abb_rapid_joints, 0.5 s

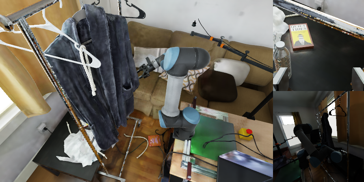R joints -251 -76 116 -113 -34 -117, 466 -323 915, 73 42 -54, 55 -83 9, 61. Camera 169 622 1780, 21 -64 -74, -95 -32 0
MoveAbsJ [-251.3,-76.2,116.3,-112.8,-34.4,-116.5], vmax, fine, tool0;
g_MoveTo 61.4;

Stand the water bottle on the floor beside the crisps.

MoveAbsJ [-242.3,-56.0,114.1,-124.9,-31.3,-122.2], vmax, fine, tool0;
g_MoveTo 61.6;
